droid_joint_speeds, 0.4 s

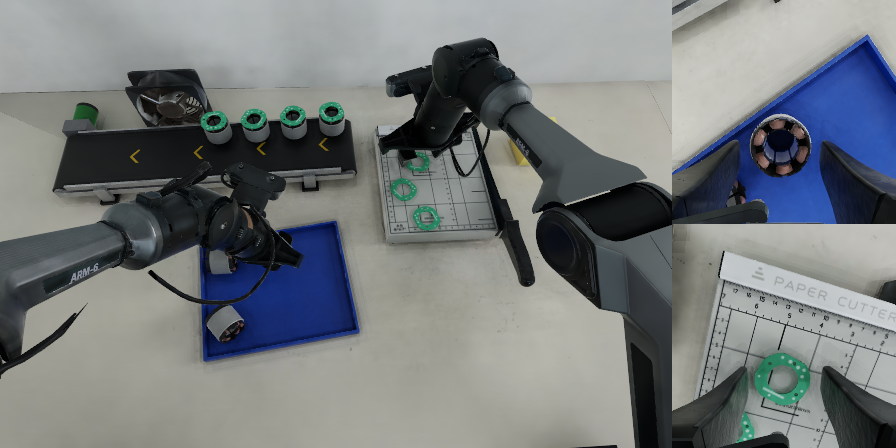R joints 16 142 -125 2 67 -1, 513 -148 19, 15 5 -99, 29 -96 0, 53. L joints -29 112 -61 -1 26 1, 356 111 8, 27 -15 -95, -47 -88 1, 59. Camera 89 9 589, 46 -2 -89, -4 -100 0

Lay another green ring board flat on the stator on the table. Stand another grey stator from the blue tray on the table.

[0.00, 0.00, 0.03, 0.00, -0.02, 0.00, 0.47, 0.00, 0.04, 0.00, 0.00, -0.04, 0.00, 0.40]
